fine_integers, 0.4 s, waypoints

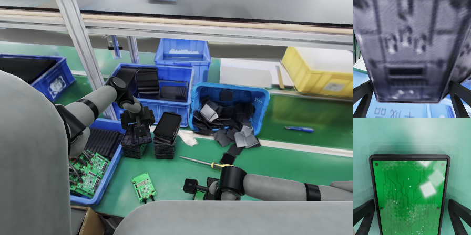R 284 -60 18, 4 12 -99, 96 -29 0, 89. L 577 225 109, 13 5 -99, -29 96 1, 89. Base. Camera 62 60 694, 70 0 -71, 0 -100 0
28386,-6000,1769,-24623,-18278,-1552,8938,57683,22540,10916,-4349,29711,499,8925,0,0,0

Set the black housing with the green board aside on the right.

28205,-5960,1698,-24605,-18272,-1642,4964,57716,22718,11137,-3926,29733,540,4902,-10,-5,1
